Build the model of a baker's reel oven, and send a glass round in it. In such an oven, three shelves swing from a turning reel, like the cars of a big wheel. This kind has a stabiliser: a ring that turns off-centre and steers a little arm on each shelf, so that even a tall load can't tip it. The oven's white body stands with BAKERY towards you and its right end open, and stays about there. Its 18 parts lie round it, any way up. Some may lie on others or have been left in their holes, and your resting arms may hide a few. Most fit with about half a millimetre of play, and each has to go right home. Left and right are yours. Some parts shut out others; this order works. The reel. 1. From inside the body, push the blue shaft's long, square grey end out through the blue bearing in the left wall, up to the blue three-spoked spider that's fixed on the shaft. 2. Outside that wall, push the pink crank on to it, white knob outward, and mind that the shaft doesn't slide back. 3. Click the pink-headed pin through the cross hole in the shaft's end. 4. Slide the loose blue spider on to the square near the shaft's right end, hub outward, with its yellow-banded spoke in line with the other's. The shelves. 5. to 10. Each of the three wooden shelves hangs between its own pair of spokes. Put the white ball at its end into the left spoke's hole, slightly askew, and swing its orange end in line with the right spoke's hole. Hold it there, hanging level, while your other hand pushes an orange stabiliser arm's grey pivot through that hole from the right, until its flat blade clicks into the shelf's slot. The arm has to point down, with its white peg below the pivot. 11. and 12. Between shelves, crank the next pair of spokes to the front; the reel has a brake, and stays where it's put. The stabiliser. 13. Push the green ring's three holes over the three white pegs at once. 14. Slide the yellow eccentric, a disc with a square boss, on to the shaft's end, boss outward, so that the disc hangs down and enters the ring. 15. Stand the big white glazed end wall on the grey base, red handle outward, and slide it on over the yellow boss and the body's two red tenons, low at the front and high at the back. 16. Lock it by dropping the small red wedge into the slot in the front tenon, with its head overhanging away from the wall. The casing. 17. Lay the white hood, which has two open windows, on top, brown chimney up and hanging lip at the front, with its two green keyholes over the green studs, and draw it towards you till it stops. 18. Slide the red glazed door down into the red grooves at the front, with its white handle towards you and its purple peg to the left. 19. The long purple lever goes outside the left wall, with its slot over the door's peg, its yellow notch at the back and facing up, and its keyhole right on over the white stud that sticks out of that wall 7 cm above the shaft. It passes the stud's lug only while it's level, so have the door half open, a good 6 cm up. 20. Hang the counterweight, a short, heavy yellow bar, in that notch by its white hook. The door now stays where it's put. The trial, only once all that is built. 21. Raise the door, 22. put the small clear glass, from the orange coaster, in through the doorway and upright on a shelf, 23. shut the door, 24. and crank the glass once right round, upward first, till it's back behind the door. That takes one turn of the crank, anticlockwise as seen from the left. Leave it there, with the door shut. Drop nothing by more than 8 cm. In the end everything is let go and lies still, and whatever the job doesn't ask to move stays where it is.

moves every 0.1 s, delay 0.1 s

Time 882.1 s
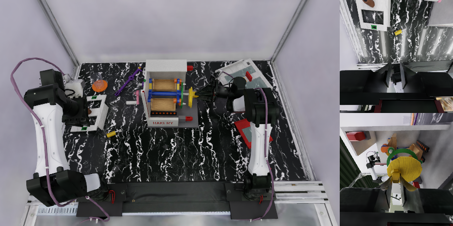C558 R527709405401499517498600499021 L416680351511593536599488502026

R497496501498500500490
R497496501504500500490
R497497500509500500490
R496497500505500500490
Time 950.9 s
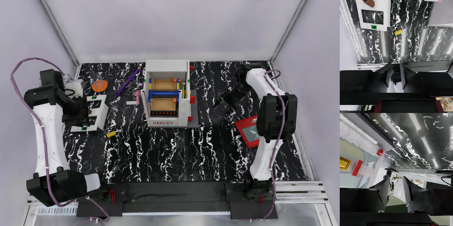C558 R548709376451585482571528436038 L416680351511593536599488502026

R544500467510475487500
R544500466510475488500
R544499467510474488500
R544499469510474488500
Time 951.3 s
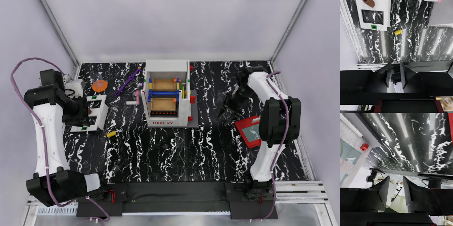C558 R554711368461590480586528458038 L416680351511593536599488502026

R545499472510474488500
R544500473509474488500
R544501474509474488500
R544501475508473487500
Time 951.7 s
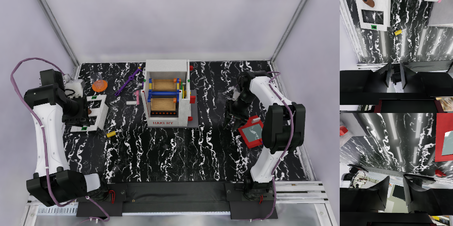C558 R561712360472594479595525483038 L416680351511593536599488502026

R544501476508473487500
R544500477508472487500
R544500477507472488500
R544499478506472488500
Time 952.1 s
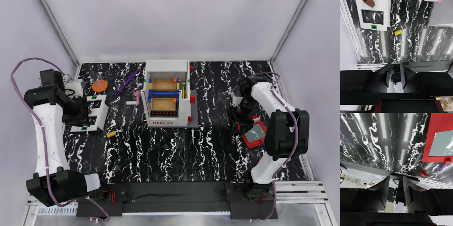C558 R568715354482596480598520510038 L416680351511593536599488502026

R543499479505472488500
R543500479504472487500
R542499479503472487500
R542499479502472487500
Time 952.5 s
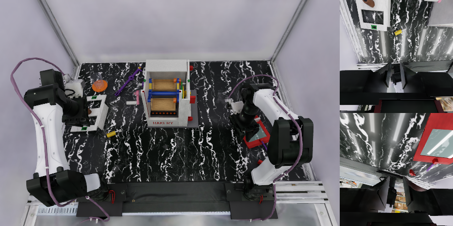C558 R575716348493598481592514535038 L416680351511593536599488502026

R540498480502472487500
R539498480501473487500
R537498480500474487500
R535497480499476488500
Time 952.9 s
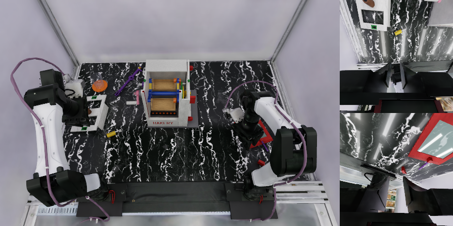C558 R582718342503598482581508558038 L416680351511593536599488502026

R529496485499483489500
R527495486499485490500
R526495487499486490500
R526496485498486490500
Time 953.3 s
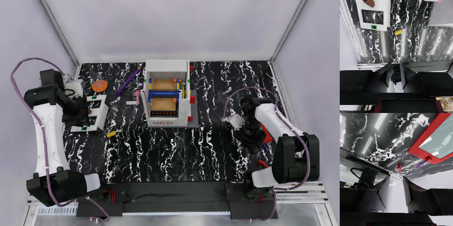C558 R586720339511598483570505571038 L416680351511593536599488502026

R523494487498490491500
R521494489498491491500
R521494490499492492500
R521495487498492491500
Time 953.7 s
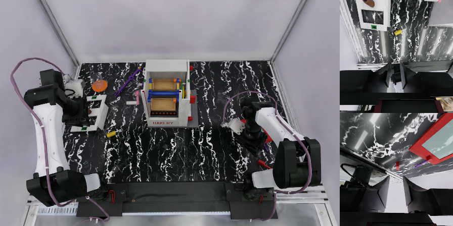C558 R588720337515598484562504578038 L416680351511593536599488502026

R521495486498492491500
R521495487498493491500
R519494490498495492500
R517493492499497493500
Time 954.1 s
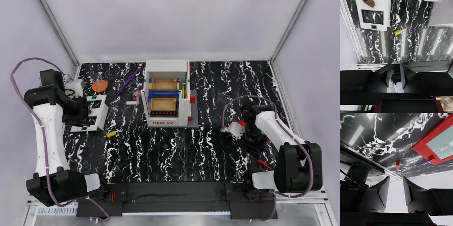C558 R590721334518597484557503582038 L416680351511593536599488502026

R516492494499498493500
R515492494499499493500
R515492493499499493500
R515492493499500493500
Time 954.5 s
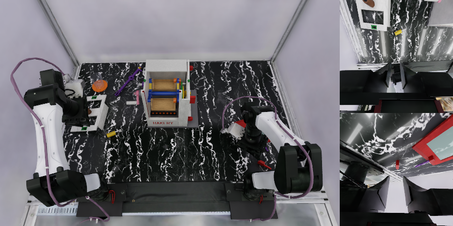C558 R591721334519597484555503584038 L416680351511593536599488502026

R514493493499500494500
R511495493498500495500
R507497493497501497500
R504498494497501498500
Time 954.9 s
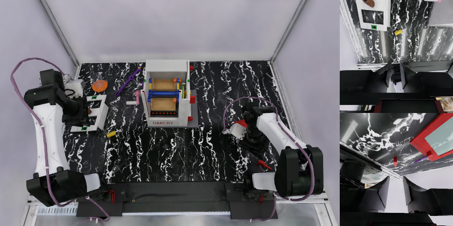C558 R593720334523596486554499584038 L416680351511593536599488502026

R501499496
hold
hold
hold
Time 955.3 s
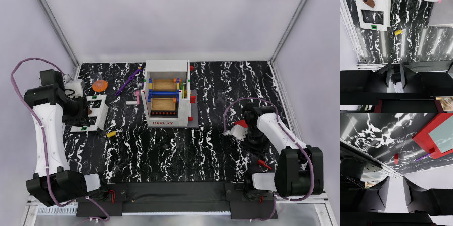C558 R594719333525595484554500584038 L416680351511593536599488502026

hold
R501515505503501500500
R502526508505501500500
R503533511507501500500
R503532511506500500500
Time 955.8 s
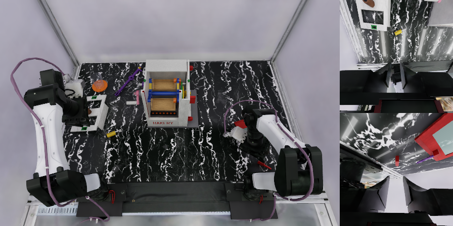C558 R595723331525595482554501584038 L416680351511593536599488502026

R503526512506500499500
R503522511505499499500
R503518509504499499500
R502515508504499500500
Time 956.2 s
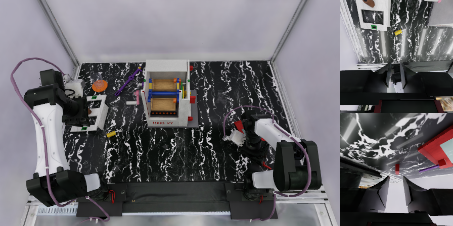C558 R595731331525595483555500583038 L416680351511593536599488502026

R502511508503499500500
R502510507
R501509506
R501510503501499500500
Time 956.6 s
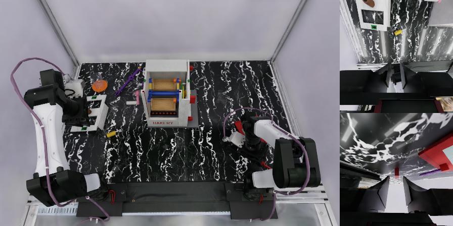C558 R596734331525595483556500583038 L416680351511593536599488502026

R502511502
R501509504
R501506505
R501504507
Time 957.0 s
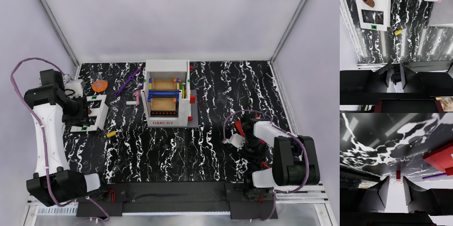C558 R596736329525595482556501583038 L416680351511593536599488502026

R501503507
R501503506
R500502506
R500502505
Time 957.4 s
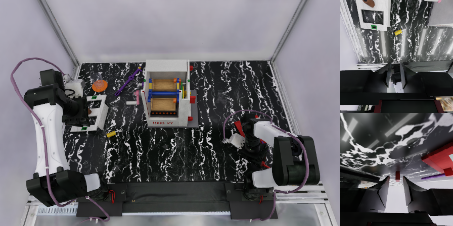C558 R596736330525595483556500583038 L416680351511593536599488502026

R500501503
R500501502
hold
hold
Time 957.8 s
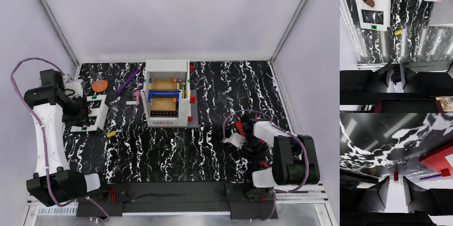C558 R596737331525596484555499583038 L416680351511593536599488502026

hold
R500500499499500500462
R500500499499500500462
R500500499499500500476
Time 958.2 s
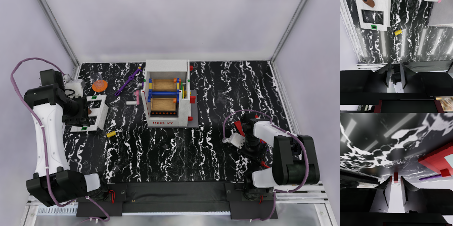C558 R596737331525595484555499583018 L416680351511593536599488502026

R500500500499500500489
R500499500500500500489
R499500500500500500489
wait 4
R494486493497501504490
R488472486494502508490
R477473499498502514490
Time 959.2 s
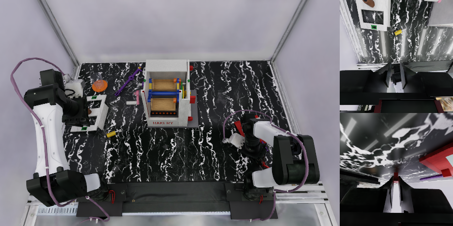C558 R596736330525595482555501583011 L416680351511593536599488502026

R469478517506503519490
R471488521507503517490
R467493525509502519490
R463493529510502521490
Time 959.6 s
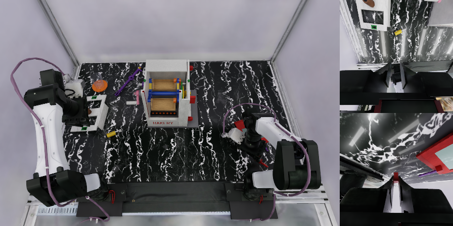C558 R591731333513598484556506582011 L416680351511593536599488502026

R465493529510501519490
R462489534511501521490
R460487537512501522490
R461485537512500521490
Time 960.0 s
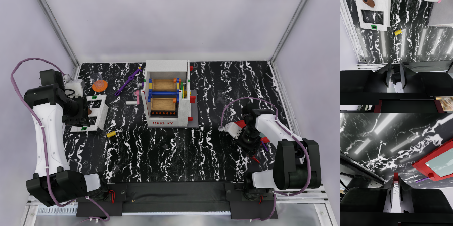C558 R583730338498599490556509582011 L416680351511593536599488502026

R459483539513500522490
R457482540513499523490
R459482539513499522490
R457480541514498523490
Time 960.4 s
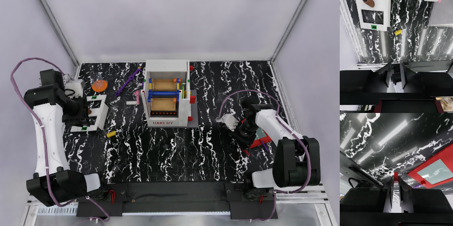C558 R575727346482598497554512583011 L416680351511593536599488502026

R455478543515497524490
R457478540514497523490
R455477542515496524490
R454475543515495525490
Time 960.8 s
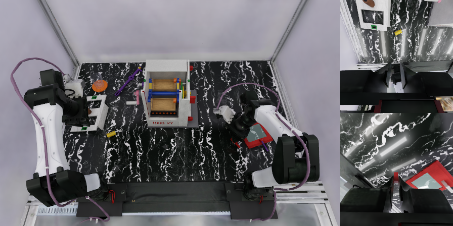C558 R566724354466594505551514585011 L416680351511593536599488502026

R457476539515495523490
R455473541516493524490
R453471542517492526490
R458472538515493523490
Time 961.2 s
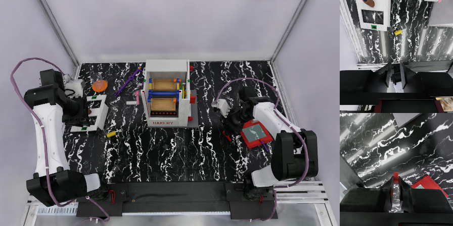C558 R558721362452587511546515588011 L416680351511593536599488502026

R456470539517492525490
R454467539518490527490
R460469534516491523490
R458468534517489525490
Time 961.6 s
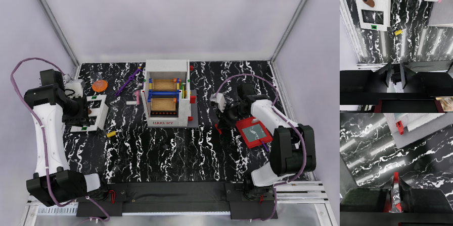C558 R549719369437576515539514591011 L416680351511593536599488502026

R456466534518488526490
R453464533519486529490
R452463532519484529490
R455463528518484529490
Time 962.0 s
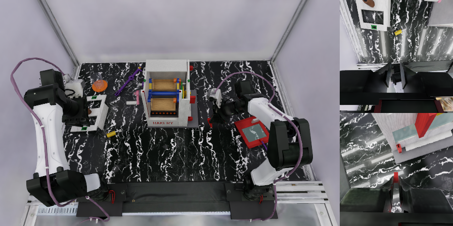C558 R541717375424563516530513595011 L416680351511593536599488502026

R457463524518484528490
R461464519517484527490
R463465515516483526490
R466467512515483524490
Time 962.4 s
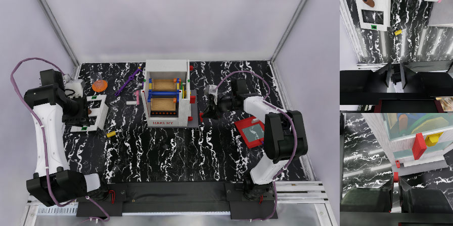C558 R532714381412546512518509598011 L416680351511593536599488502026

R469469510514484523490
R475469509513486519490
R479472506512489515490
R482476505509492511490
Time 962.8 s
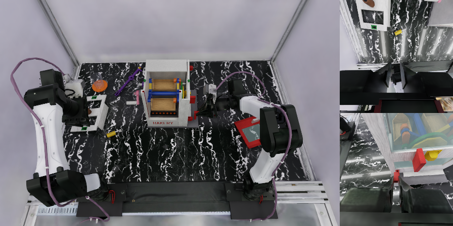C558 R527713382406533506508506599011 L416680351511593536599488502026

R483480503508494509490
R484485502506495507490
R486489500504495506490
R489491498503495506490
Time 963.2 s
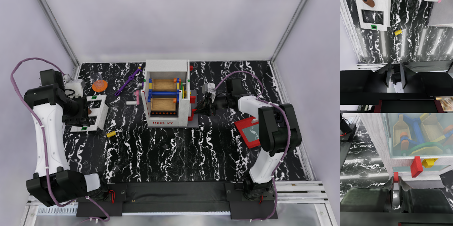C558 R524712384405530505506502600011 L416680351511593536599488502026

R491491497502496506490
R492490498502496506490
R492489497503496505490
R492489497503496505490
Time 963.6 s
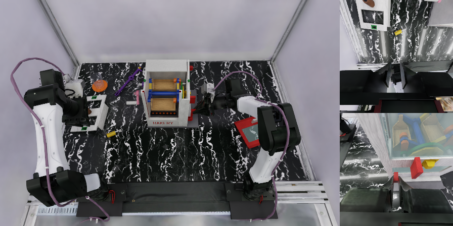C558 R523712384405529505506502600011 L416680351511593536599488502026

R492489496503496505490
R493490496502496505490
R495492496502496504490
R498494497501498503490
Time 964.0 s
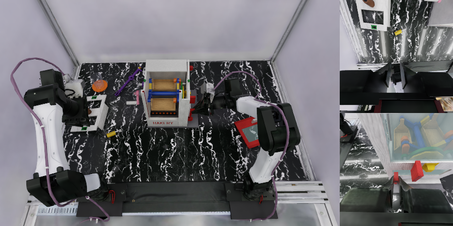C558 R522711384404527504504501600011 L416680351511593536599488502026

R499496499
R500498500
hold
hold
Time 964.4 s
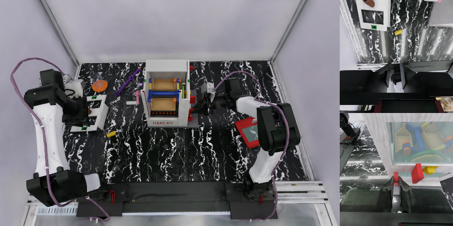C558 R521710383403524502502500600011 L416680351511593536599488502026

hold
R500502500
R499505500500500498490
R497507500
R498507500
R499507501
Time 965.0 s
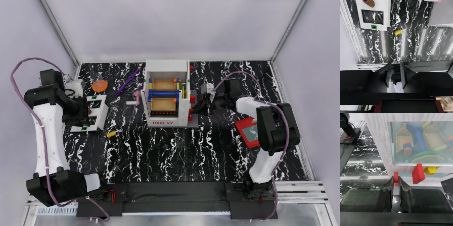C558 R521710383403524502502501600011 L416680351511593536599488502026

R501506502
R501506503
R501506503
R501507503
R501506503
R501506503
R501506503
R501504502
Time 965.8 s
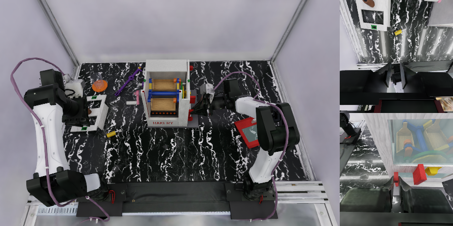C558 R521711383403525501502501600011 L416680351511593536599488502026

R501502502
hold
hold
hold
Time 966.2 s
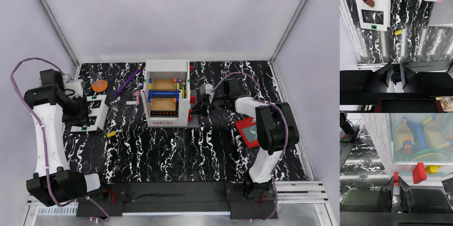C558 R521712383403526502502500600011 L416680351511593536599488502026

R499500501501500500490
R498502502502501500490
R499504501
R499507499
R500508498498500500490
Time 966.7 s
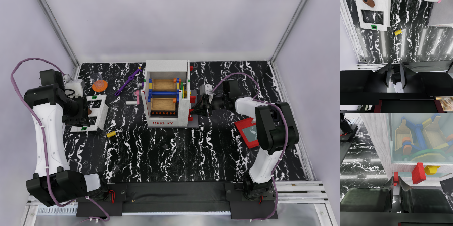C558 R521712384404526503503498600011 L416680351511593536599488502026

R500509498
R500507498497500500490
R500507497497500500490
R500507497496500499490
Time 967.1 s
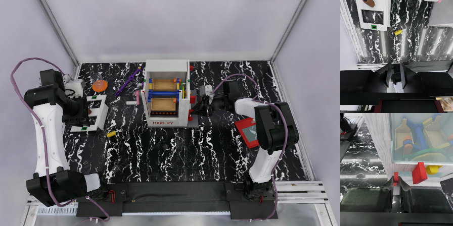C558 R520713384403525503502497600011 L416680351511593536599488502026

R500507497496501499490
R500507497496501499490
R500507497496501499490
R500507497496500499490
R500507497497500499490
R501507497497500499490
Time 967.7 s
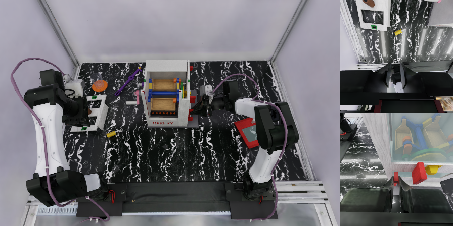C558 R520713384403525503502497600011 L416680351511593536599488502026

R501507497497501499490
R501506497497501499490
R501506497497500499490
R501506497497500499490
R501503497
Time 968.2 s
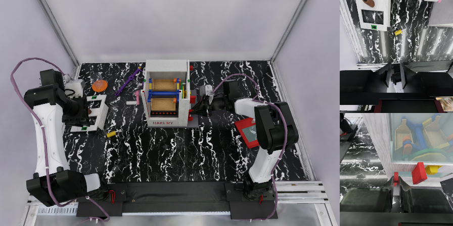C558 R520713384403525503502497600011 L416680351511593536599488502026

R501499497
R501495499499500500490
R501491501500500500490
R501491501
R501491501
R501491501
R501491501
R501491501
R501491501
R501491501
R500492501
R500491503503500501490
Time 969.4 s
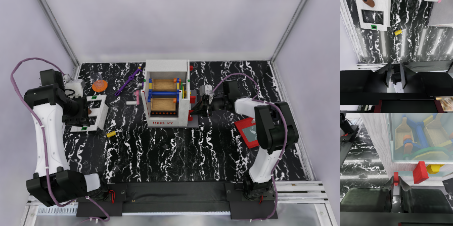C558 R521713383404526503503500600011 L416680351511593536599488502026

R499489503504500502490
R499489503504499502490
R499489502504499502490
R499489503504499502490
R499491503503499502490
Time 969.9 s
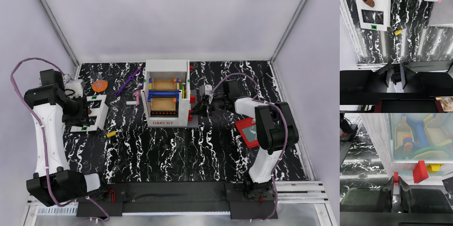C558 R521713383404527503503500600011 L416680351511593536599488502026

R499493502503499502490
R499496501
R499498500
hold
